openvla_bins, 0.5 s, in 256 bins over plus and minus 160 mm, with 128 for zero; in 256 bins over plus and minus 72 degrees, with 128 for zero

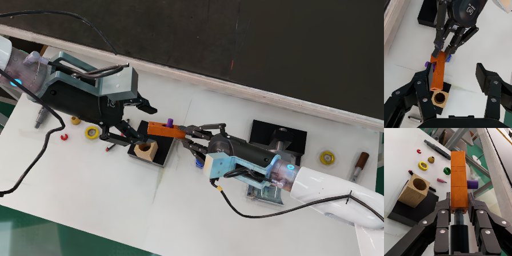R -24 14 757, -82 -32 47, 18 -93 -31, 22. L -85 -5 641, 63 29 72, 1 92 -38, 61. Camera 931, 0 -35 -94

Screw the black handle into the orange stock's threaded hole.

137 130 104 164 129 123 0 131 126 128 127 128 127 167
